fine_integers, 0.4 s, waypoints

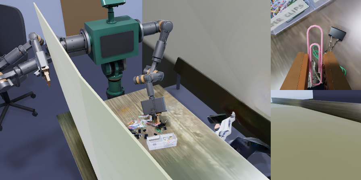R 269 -496 380, 77 2 -64, -64 2 -77, 72. L 538 43 73, 58 -6 -81, -59 -72 -36, 9. Camera 1501 -622 1108, -73 39 -56, 47 88 0
26908,-49581,38019,-16806,17075,-7662,7193,53786,4339,7292,-26269,10746,-8699,900

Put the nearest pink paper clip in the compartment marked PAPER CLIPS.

26908,-49581,38019,-16787,17078,-7659,7117,63070,4217,8689,-26892,8317,-11363,720
